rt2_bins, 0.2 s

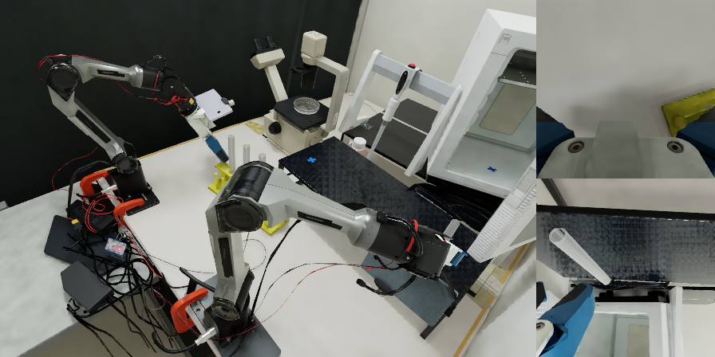R 380 -502 216, 74 2 -67, -3 100 -1, 41. L 287 209 70, 50 -18 -85, -21 -97 8, 142. Camera -196 -567 761, 51 54 -67, 77 -63 7

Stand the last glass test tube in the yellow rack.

0 128 128 128 128 128 128 180 128 128 128 128 128 128 0
